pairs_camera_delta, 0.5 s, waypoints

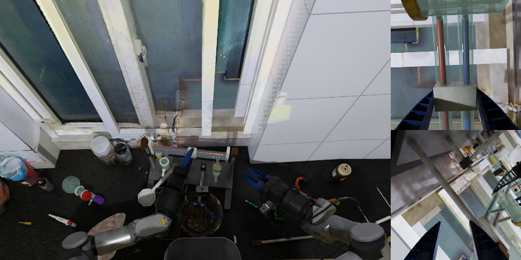R 200 160 1192, -75 -45 48, -62 22 -75, 39. L -16 89 1160, 38 -83 41, 2 45 89, 52. Camera 1316, -2 -45 -89

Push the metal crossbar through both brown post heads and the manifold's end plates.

R: position x=+56 y=+33 z=-2 rotation rx=+0.5 ry=+25.6 rz=-15.0 grip=+1 | L: position x=+0 y=+0 z=+0 rotation rx=-0.1 ry=+0.0 rz=-0.1 grip=-40
